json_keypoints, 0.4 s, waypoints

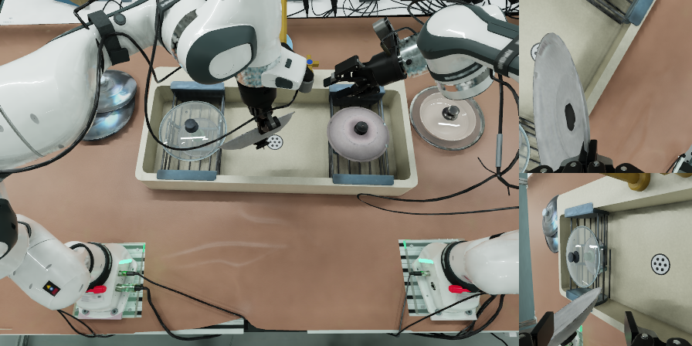R 424 -151 346, 3 77 -64, -2 -64 -77, 68. L 293 31 384, -17 -7 -98, -86 -48 18, 3. Camera -38 30 1035, 32 1 -95, 0 -100 -2
{"right": {"points": [421.2, -243.1, 422.7, 425.5, -122.9, 379.7, 423.3, -178.8, 312.3]}, "left": {"points": [313.2, 39.1, 502.5, 283.0, 25.5, 386.6, 303.1, 36.6, 382.4]}}

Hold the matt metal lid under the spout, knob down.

{"right": {"points": [421.0, -243.1, 422.7, 425.3, -123.0, 379.7, 423.1, -178.9, 312.4]}, "left": {"points": [361.8, 161.3, 494.6, 310.9, 105.2, 400.9, 321.9, 117.6, 389.7]}}
